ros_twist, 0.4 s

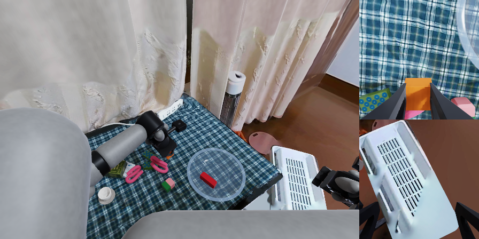R 315 -445 107, 43 -45 -79, -72 -69 0, 89. L 478 110 84, 20 -24 -95, -76 -64 0, 26. Base. Camera 65 60 681, 71 1 -71, 0 -100 -1

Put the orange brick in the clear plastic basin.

right_twist: {linear: {x: 0.000, y: 0.000, z: 0.000}, angular: {x: 0.00, y: 0.00, z: 0.00}}
right_gripper: {position: 0.089}
left_twist: {linear: {x: -0.024, y: -0.152, z: 0.006}, angular: {x: -0.01, y: -0.02, z: -0.02}}
left_gripper: {position: 0.000}
cmd_vel: {linear: {x: 0.000, y: 0.000}, angular: {z: 0.000}}
